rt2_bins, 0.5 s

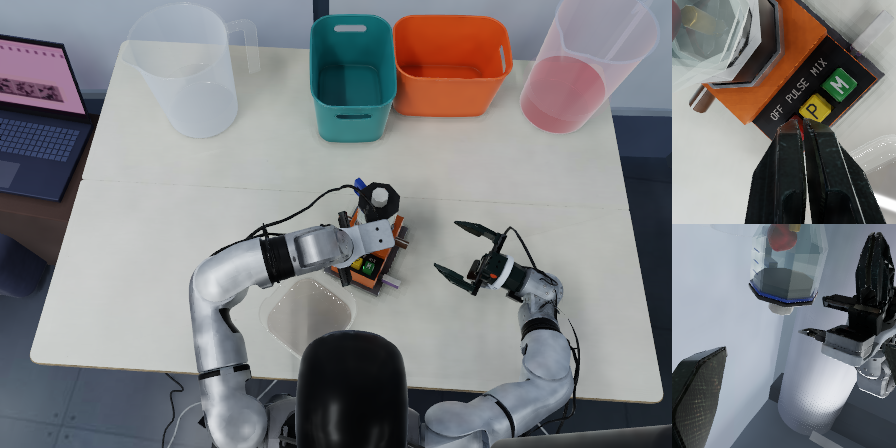R 324 -174 162, 41 91 9, -89 42 -17, 80. L 317 -11 131, 31 -30 -90, -93 -31 -22, 3. Camera -16 21 990, 41 1 -91, 5 -100 1

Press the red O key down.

0 128 128 128 128 128 128 3 132 178 141 103 115 154 61
